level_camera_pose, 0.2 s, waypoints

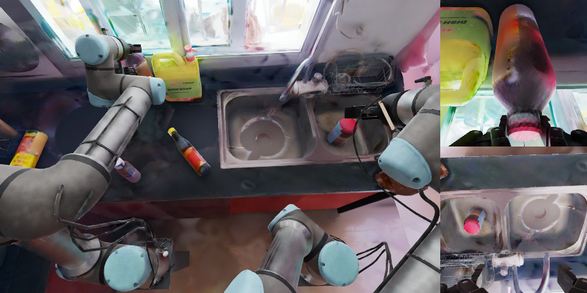R 376 575 342, -3 89 46, -100 -3 -1, 87. L -354 684 699, -5 70 71, -100 -2 -4, 43. Camera 987, -2 92 40, 100 2 0
R594644335497589546400497499087 L412671425495570571400498496043

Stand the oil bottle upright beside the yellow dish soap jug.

L411673426495570572400498496004
